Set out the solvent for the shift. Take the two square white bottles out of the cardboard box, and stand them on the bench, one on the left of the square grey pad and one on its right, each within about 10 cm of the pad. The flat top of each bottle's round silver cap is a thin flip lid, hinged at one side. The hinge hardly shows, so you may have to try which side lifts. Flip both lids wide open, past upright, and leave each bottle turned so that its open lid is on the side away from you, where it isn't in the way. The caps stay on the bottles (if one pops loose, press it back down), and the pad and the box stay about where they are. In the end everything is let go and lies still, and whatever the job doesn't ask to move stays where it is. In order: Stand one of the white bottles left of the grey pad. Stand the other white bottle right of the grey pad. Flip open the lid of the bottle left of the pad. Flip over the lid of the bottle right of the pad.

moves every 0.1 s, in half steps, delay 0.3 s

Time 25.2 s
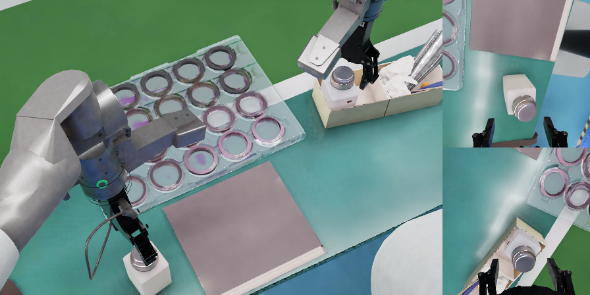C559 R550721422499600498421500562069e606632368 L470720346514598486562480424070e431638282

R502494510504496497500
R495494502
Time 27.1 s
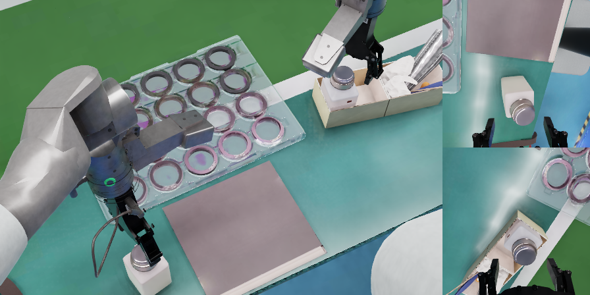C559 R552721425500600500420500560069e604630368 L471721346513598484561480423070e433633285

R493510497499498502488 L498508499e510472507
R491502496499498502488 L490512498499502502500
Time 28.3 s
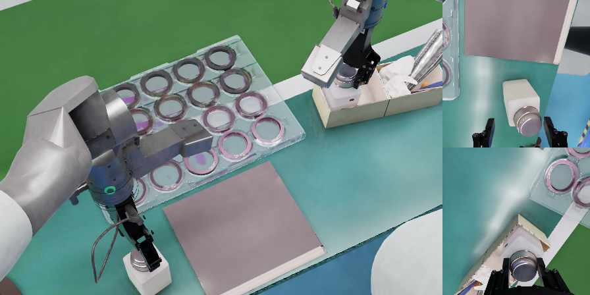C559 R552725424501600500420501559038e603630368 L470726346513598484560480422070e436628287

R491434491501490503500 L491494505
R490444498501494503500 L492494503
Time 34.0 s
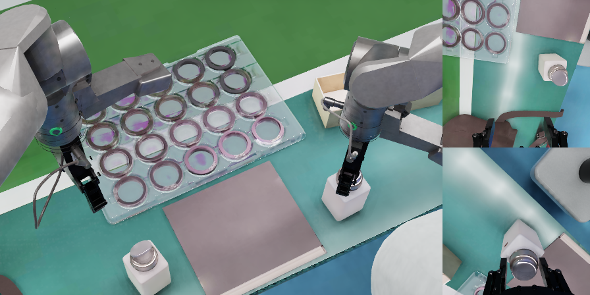C559 R549728377500600501463501407055e615622365 L454700356501600499561498421070e439608281

R500498496483474503500e477474498 L549544470488502492500
R502492510487472500500 L549544470489502490500
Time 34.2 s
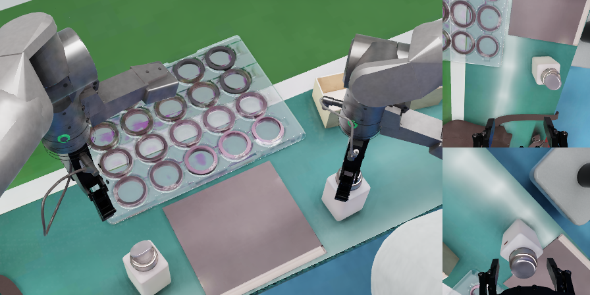C559 R549727377500600498470498405069e615622365 L458703354504600496561494421070e439610282

R499494515488472501500 L548542470487502490500
R499496517488470501500 L534548479490502493500
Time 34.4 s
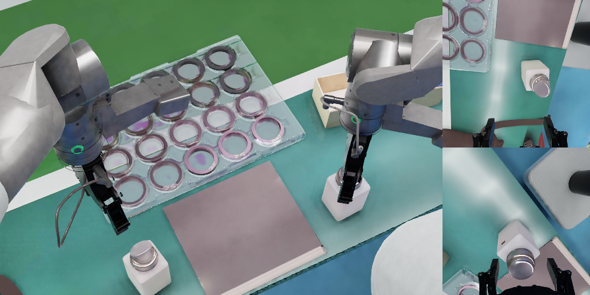C559 R548727376499600491480491402069e614622365 L462707351507599491560489421070e439612283

R499498515488470501500 L521554488495500496500
R499498517494484499500e493516506 L508546497
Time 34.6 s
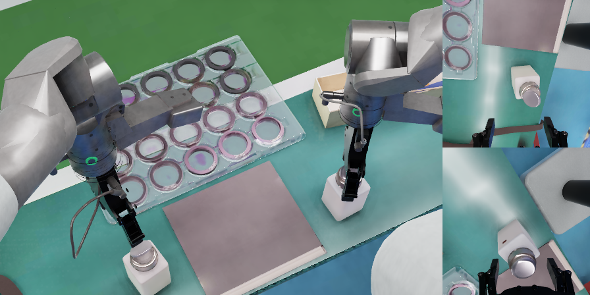C559 R549727376499599486490486402069e611619365 L467712348510599487559484421070e439614285

R499498517e510528507 L503534499e504514511
R494500508 L497518507e507504512
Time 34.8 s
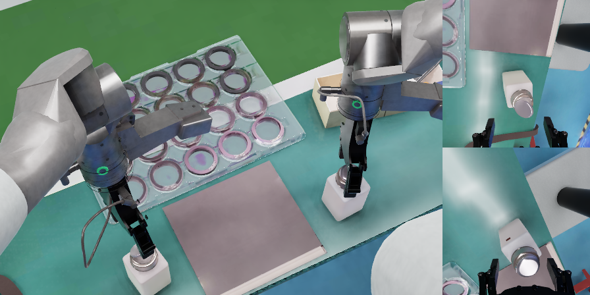C559 R549727378500598481501481402069e608618365 L470716346512598484558480421070e439617287

R497500507 L490510511
R498496510 L489504515
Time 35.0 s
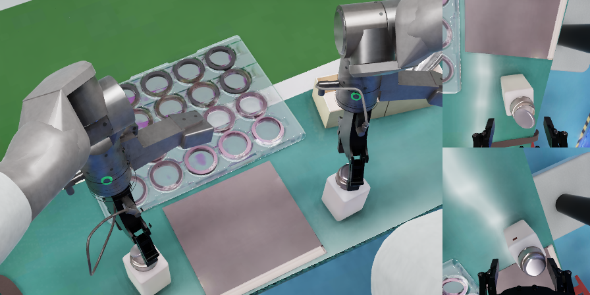C559 R549726380502598480506480402069e607619365 L471721346513598484558479421070e439619288

R499494506e508512502 L490502513
R499490506e513512502 L490496511
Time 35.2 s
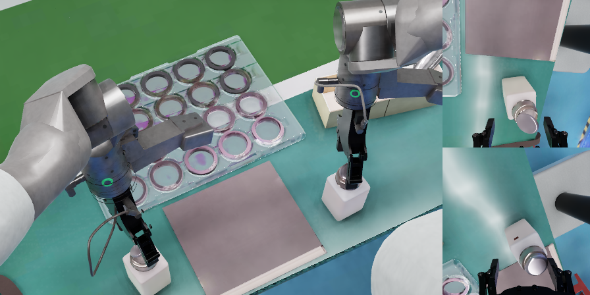C559 R549726381502598479505479402070e607621366 L470722347513598484558479421070e439619289

R496488505 L490490511
R497486507 L490488513
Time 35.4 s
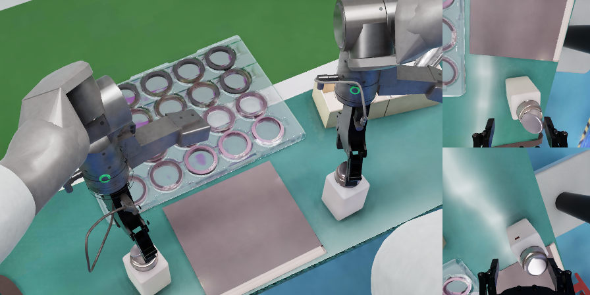C559 R549726382502598480506480402070e608621366 L469723348513598484558479421070e440620289

R498482510 L489488515
R496478514 L488490516
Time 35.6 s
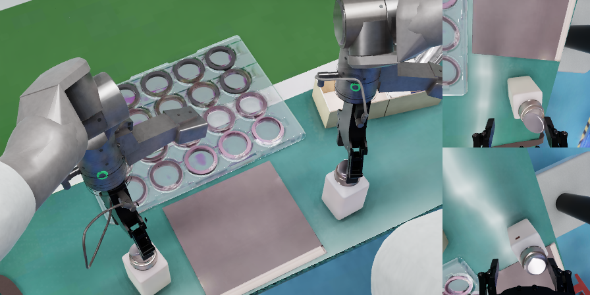C559 R549725382502598479506479402070e608622366 L469722349513598483558479422070e440620290

R495478515 L485492517
R496480518e500498500 L484494519
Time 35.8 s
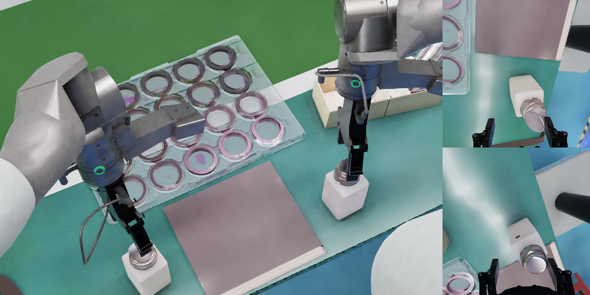C559 R549724383502598479505479402070e609622366 L468721350513598483558479422070e441619290

R497482521e500500500 L483496521
R494488522 L483498521
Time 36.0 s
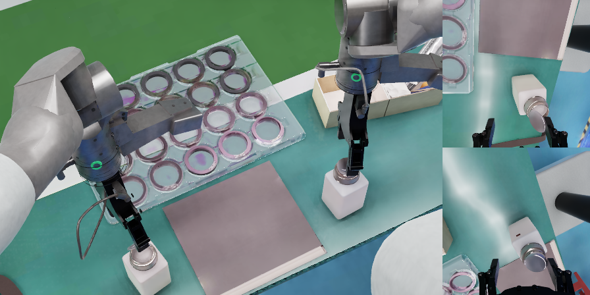C559 R549722384502598479505479402070e608621366 L467720351513598483558479421070e441619291

R496494522 L483500521
R497500525 L484500519
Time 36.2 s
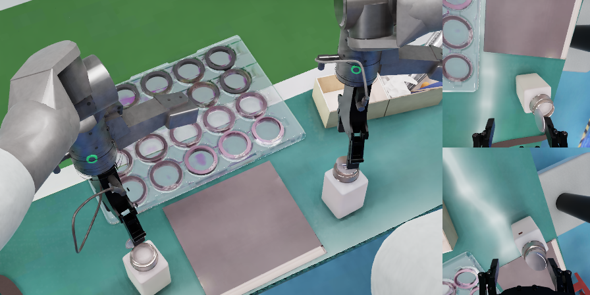C559 R548720386502598479506479402070e608620366 L465720353513598484558479421070e442619292

R497504525 L484502519
R497504525 L486494515
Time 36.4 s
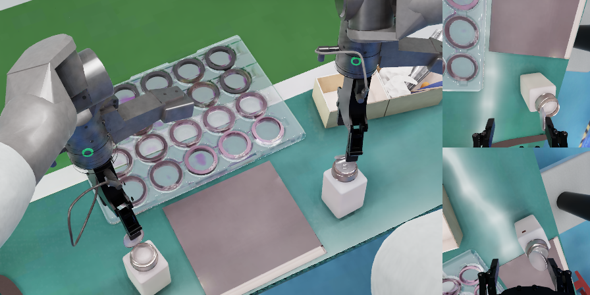C559 R548719389501598479505479402070e607620366 L464720355513598484558479421070e443619293

R496502522 L490486513
R498492519 L486466511506500505500
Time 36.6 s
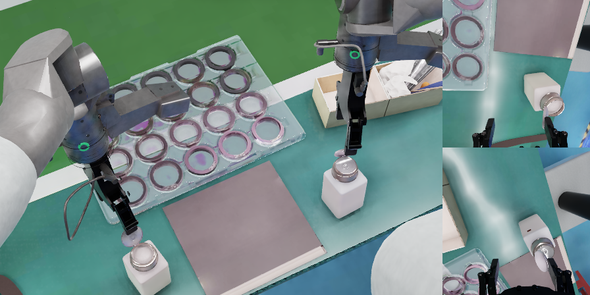C559 R548719391501598479505479402070e606620366 L462719357513598484558479421070e444620294

R498484514 L482448509515500511500
R499466515508500502500 L478434500518500513500
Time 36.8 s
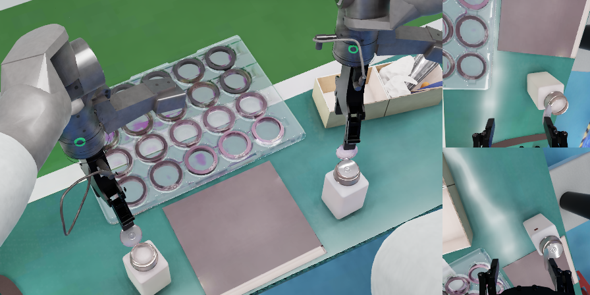C559 R548719394501598479505479402070e604621366 L461719358513598483558479422070e445620295

R503450517517500501500 L476428491520502514500
R514434513521500503500 L476436491518500513500
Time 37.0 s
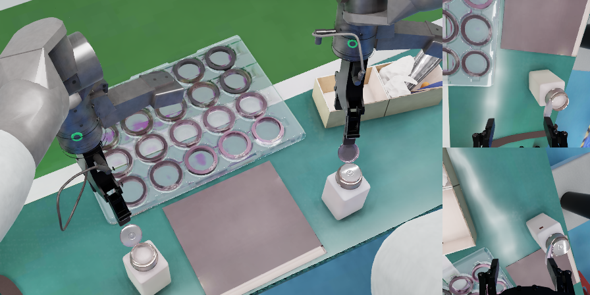C559 R548718396502598479505479402070e603621366 L460716359510598486559483421070e444618294

R521426512522500504500 L482448491514500509500
R516444508516500503500 L491472496507500503500e486492473
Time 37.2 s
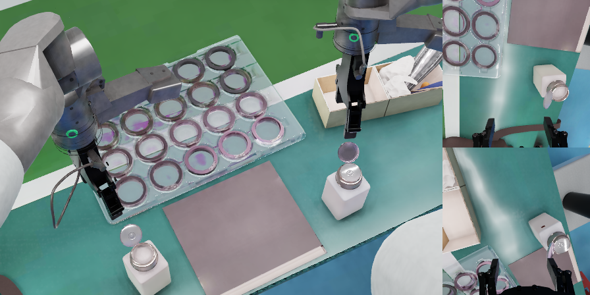C559 R548715397502599483505483402070e605619366 L457709359506600492559490420070e442613289

R507468503510500502500 L498488499e492500489
R506484501506500501500 L504498500
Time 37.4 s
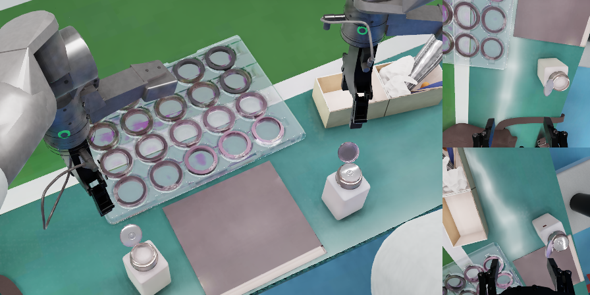C559 R550709399501600490505490401070e609615364 L455704358501600498560497420070e440610284

R506484501504500500500e507482490
R506484501504500500500e505480489
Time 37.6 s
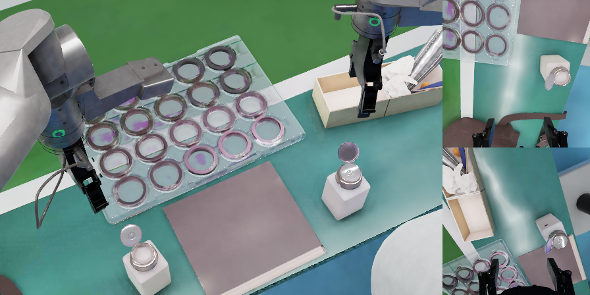C559 R552704400500600496505496400070e613612362 L454701358500600500560500420070e439609282

R504484502506498501500
R500490500
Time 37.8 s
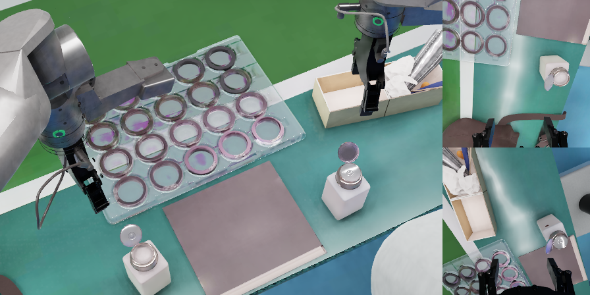C559 R553703400500600497505497400070e614611361 L454701358500600500560500420070e439609282

R500496500
R498498499
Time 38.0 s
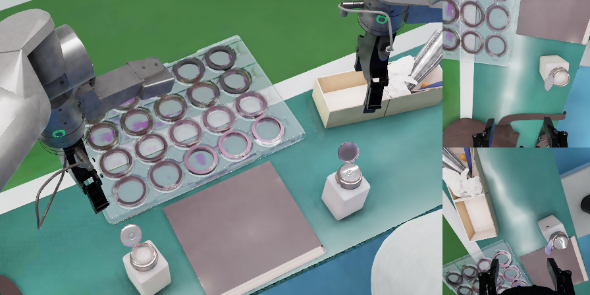C559 R553701400500600499505499400070e615609360 L454701358500600500560500420070e439609282

hold
hold
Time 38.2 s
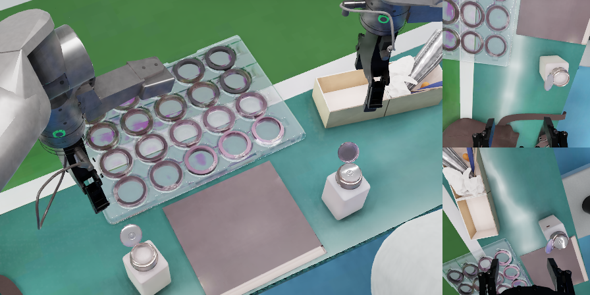C559 R553701400500600500506500400070e615609360 L454701358500600500560500420070e439609282

hold
hold
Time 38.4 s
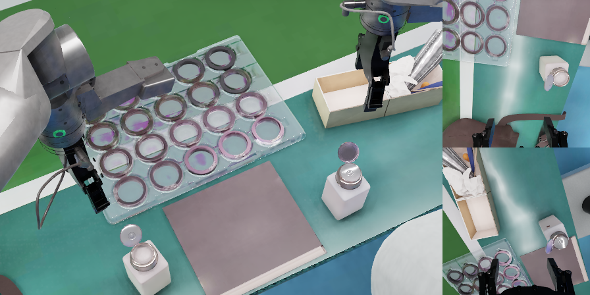C559 R553701400500600500506500400070e615609360 L454701358501600500560500420070e439609282

hold
hold
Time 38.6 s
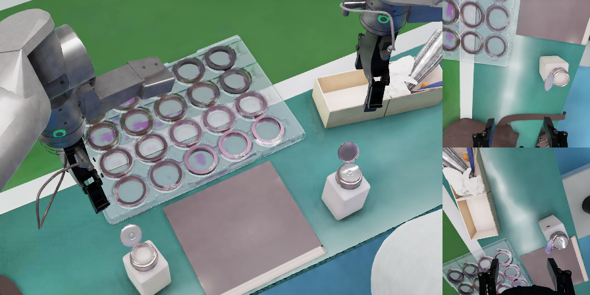C559 R553701400500600500506500400070e615609360 L454701358501600500560500420070e439609282

hold
hold
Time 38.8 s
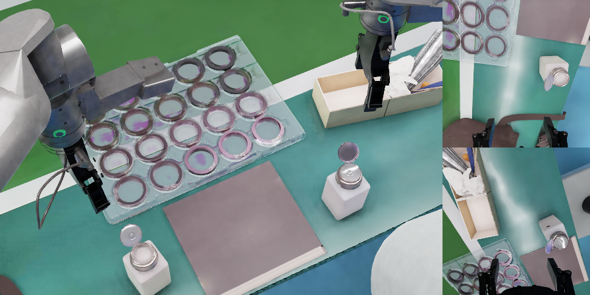C559 R553701400500600500506500400070e615609360 L454701358501600500560500420070e439609282

hold
hold
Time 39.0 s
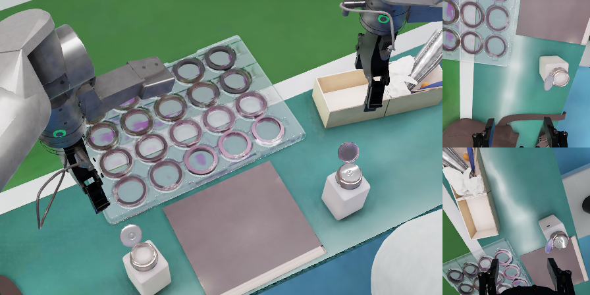C559 R553701400500600500506500400070e615609360 L454701358501600500560500420070e439609282

hold
hold
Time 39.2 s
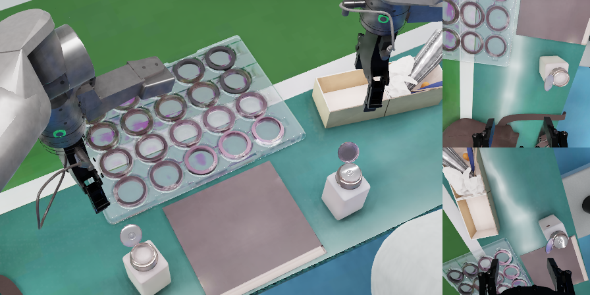C559 R553701400500600500506500400070e615609360 L454701358501600500560500420070e439609282

done
